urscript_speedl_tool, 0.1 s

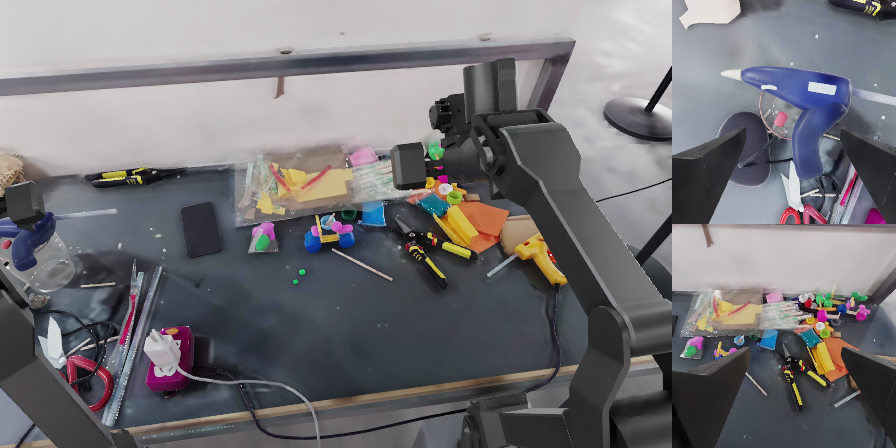R 161 429 513, -11 66 74, 99 -2 16, 86. L -551 533 458, -12 94 32, 92 -1 39, 86. Camera 699, 0 74 67, 100 0 0

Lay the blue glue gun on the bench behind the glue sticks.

speedl(in_tool([0.000, 0.000, 0.000, 0.00, 0.00, 0.00]), a=5) # right
rq_move(1) # right
speedl(in_tool([-0.030, 0.040, 0.016, -0.02, 0.00, 0.07]), a=5) # left
rq_move(79) # left
